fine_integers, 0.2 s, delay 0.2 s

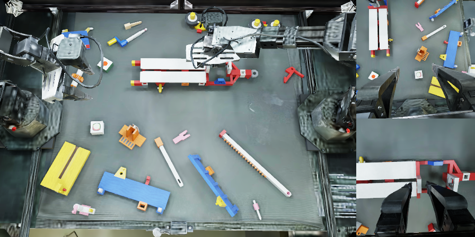R 159 -86 91, 25 4 -97, 2 -100 -3, 24. L -1 224 266, -1 -60 -80, -100 0 1, 60. Camera -362 5 993, 35 0 -93, 1 -100 0
15907,-8585,9092,-30835,-280,-3927,2438,-80,22361,26616,18531,-18468,6038,6000

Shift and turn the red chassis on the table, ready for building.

16018,-8604,8255,-30995,-306,-3868,2422,-100,22364,26598,18543,-18465,6051,6000
